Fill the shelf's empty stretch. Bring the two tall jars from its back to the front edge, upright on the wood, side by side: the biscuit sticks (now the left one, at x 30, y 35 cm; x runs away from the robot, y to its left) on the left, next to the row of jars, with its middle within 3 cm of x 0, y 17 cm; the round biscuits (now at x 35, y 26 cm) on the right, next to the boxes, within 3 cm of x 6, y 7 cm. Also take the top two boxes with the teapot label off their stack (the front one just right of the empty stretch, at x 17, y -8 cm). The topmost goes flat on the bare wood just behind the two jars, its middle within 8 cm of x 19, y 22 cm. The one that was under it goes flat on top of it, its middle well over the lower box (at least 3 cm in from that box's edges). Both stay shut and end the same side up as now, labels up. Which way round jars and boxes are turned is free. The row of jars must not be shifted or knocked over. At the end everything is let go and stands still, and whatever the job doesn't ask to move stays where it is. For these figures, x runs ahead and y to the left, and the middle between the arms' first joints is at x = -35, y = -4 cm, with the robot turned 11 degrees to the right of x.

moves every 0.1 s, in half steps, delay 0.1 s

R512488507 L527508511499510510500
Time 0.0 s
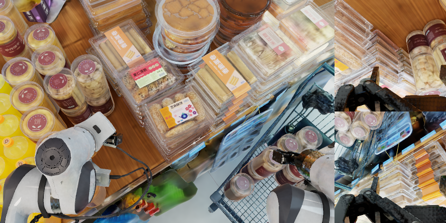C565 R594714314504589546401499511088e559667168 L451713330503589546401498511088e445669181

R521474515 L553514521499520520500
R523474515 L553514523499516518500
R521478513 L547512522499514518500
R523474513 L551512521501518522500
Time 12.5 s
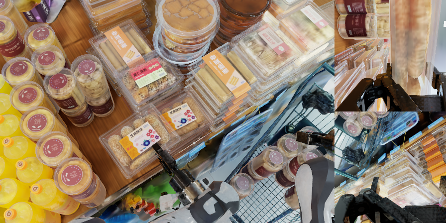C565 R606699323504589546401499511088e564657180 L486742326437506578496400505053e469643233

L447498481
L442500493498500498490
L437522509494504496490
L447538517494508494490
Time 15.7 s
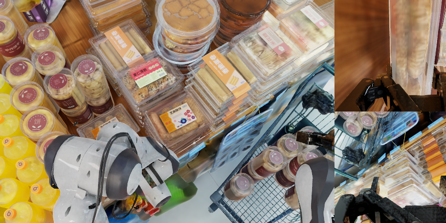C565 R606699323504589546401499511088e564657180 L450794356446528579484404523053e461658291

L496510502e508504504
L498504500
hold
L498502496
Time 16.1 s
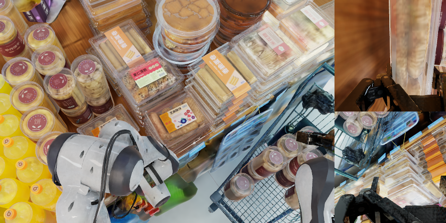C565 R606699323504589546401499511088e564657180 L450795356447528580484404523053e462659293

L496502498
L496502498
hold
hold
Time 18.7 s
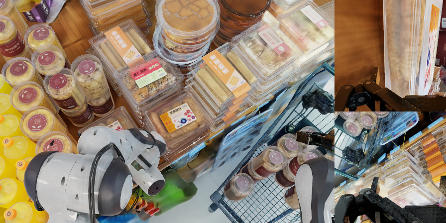C565 R606699323504589546401499511088e564657180 L452799353453558567467418548088e458650278

L540472456496500496500
L550436463492500496500
L554412469488500493500
L549392475488500491500
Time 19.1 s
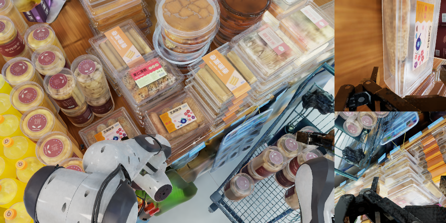C565 R606699323504589546401499511088e564657180 L461788346456563564465422552088e461645261

L544394470488500491500
L536398470488498491500
L529394474488498491500
L525392475488500493500
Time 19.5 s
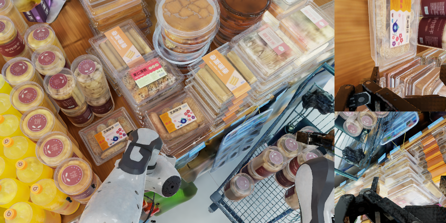C565 R606699323504589546401499511088e564657180 L468769342459568560461427556088e463642231

L525394473488500493500
L537412482490502493500
L548428493490502493500
L562460507492502494500
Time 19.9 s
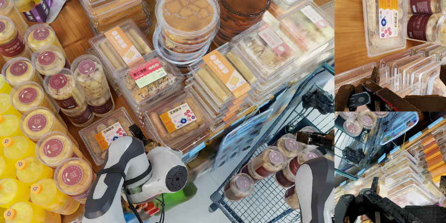C565 R606699323504589546401499511088e564657180 L474748339462573556459432561088e454647209

L569478516492504494500
L559494513494504496500
L557502517496502498500
L563504519496502498500
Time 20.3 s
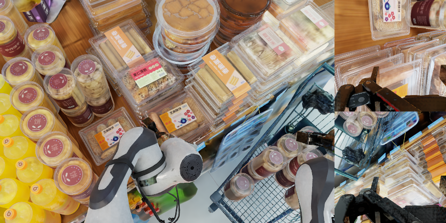C565 R606699323504589546401499511088e564657180 L486744341465577553458436565088e453645215

L575512522496504496500
L547506516
L547504514498502498500
L557506517498502498500
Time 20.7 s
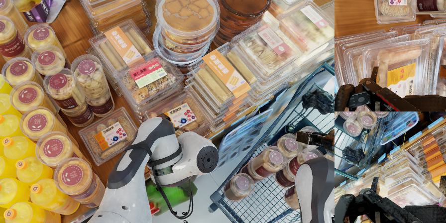C565 R606699323504589546401499511088e564657180 L498746345467579552459438567088e457642225

L573512524496504496500
L549510519
L535502514
L536500510500502498500
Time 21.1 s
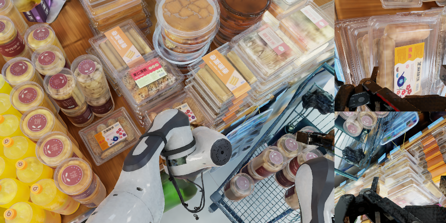C565 R606699323504589546401499511088e564657180 L509748348470581551459441569088e461641235

L537504512
L527506513
L524502509500502498500
L520500505
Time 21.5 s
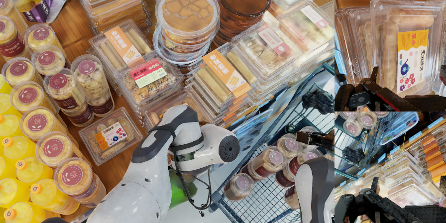C565 R606699323504589546401499511088e564657180 L515749350471581551460442570088e463641239

L516500505
L516502505
L518502507
L518502507500500500500
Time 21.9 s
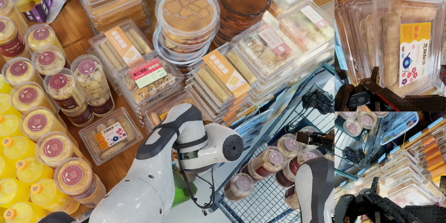C565 R606699323504589546401499511088e564657180 L518749351471581551460442571088e464641242

L512500505
L506500502
hold
hold
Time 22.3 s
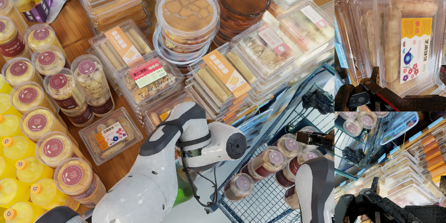C565 R606699323504589546401499511088e564657180 L520749352471582550460442571088e465641244

hold
L502528500
L502558500
L502566500
L502558504
L500552502
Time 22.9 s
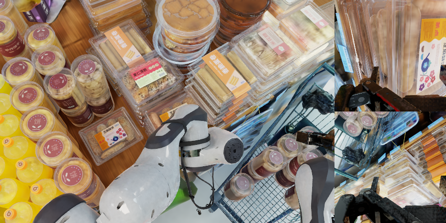C565 R606699323504589546401499511088e564657180 L520759351471582550460442571088e467642250

L502550498
L502538502
L502518502
L502522498
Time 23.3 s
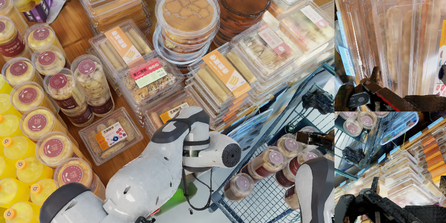C565 R606699323504589546401499511088e564657180 L520766352471581551460441570088e468643255

L509520482
L518518469
L518518469
L516518465494500498500
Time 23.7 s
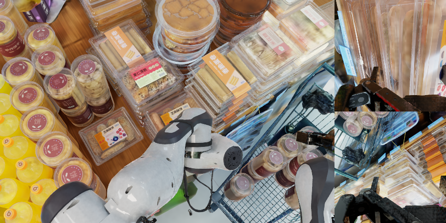C565 R606699323504589546401499511088e564657180 L521767350471580552461440570088e469643255

L512518467494500498500
L514518463
L510518468
L507518474
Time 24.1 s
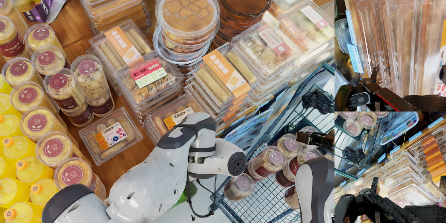C565 R606699323504589546401499511088e564657180 L524767346471580552461440570088e469643253

L507518476
L510518470
L510518468
L510518470
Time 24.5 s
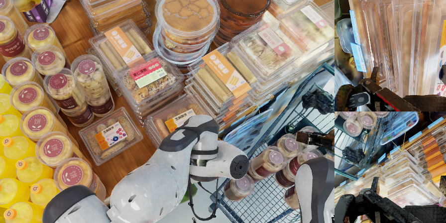C565 R606699323504589546401499511088e564657180 L525767344471580552461440570088e469643252

L505518476
L503518480
L503516482
L501516484
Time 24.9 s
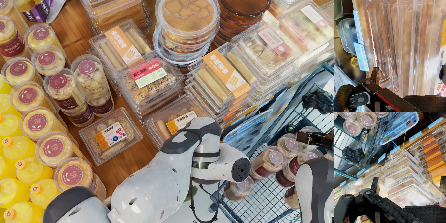C565 R606699323504589546401499511088e564657180 L526767343471580552461441570088e469643252

L501516484
L501516486
L501516486
L501516486
L501516486
L501516486
L501516486
L501516486
L501516486
L501516486
L501500486
L501484486
L500484492510500505500
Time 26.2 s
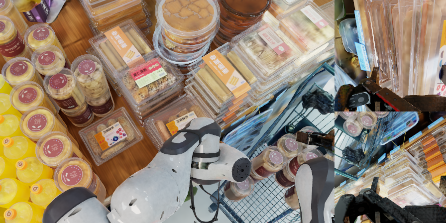C565 R606699323504589546401499511088e564657180 L526766342471581551460441571088e469643252

L502490502523500513500
L506502508533500518500
L507504510531500516500
L505500514531500516500
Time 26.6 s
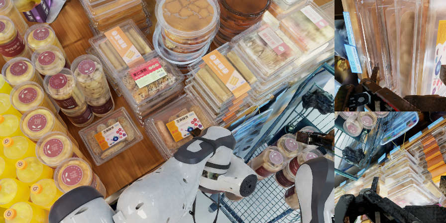C565 R606699323504589546401499511088e564657180 L526764342465569563467428560088e471643252

L505500510531500516500
L507500510533500518500
L507502510533500518500
L505502512531500516500
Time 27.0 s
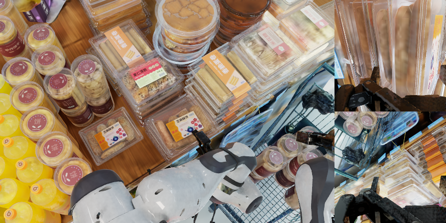C565 R606699323504589546401499511088e564657180 L527764344457548577477412542088e478647261

L507502510531500516500
L503500510531500518500
L505502510531500518500
L505502510531500516500
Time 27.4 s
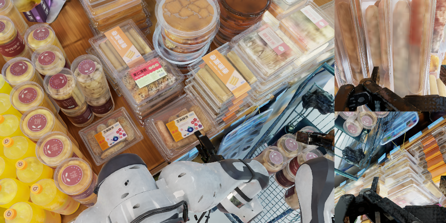C565 R606699323504589546401499511088e564657180 L527764345453524585489403521088e487654270

L505500510531500516500
L506500506519500511460
L504502502506500504460
L500498504498498498460
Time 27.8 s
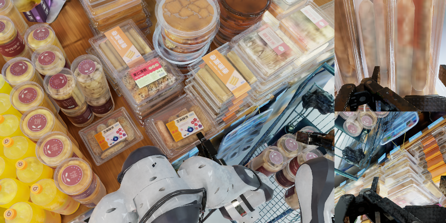C565 R606699323504589546401499511088e564657180 L528764347452504588498400503081e496662277

L498496502498500500460
L496502500498500500460
L498502500500500500460
L500502500500500500460
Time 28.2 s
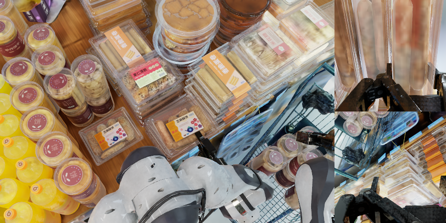C565 R606699323504589546401499511088e564657180 L528764347452505588498400504053e496661276

L500502500500500500460
L500500502500500500460
L500500502
L500500502
L500500500
hold
L500478500
L500456500
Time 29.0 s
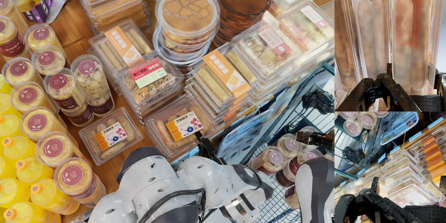C565 R606699323504589546401499511088e564657180 L528764347452505588498400504052e496661276

L500460500
L498474498
L498498496
L498494498
